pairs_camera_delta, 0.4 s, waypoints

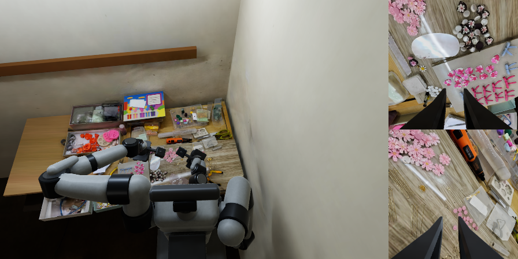R -11 143 1250, -25 -10 96, 51 -86 4, 18. L -243 143 1176, 0 54 84, -15 83 -53, 20. Camera 1191, 0 -54 -84

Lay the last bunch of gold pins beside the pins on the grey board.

done
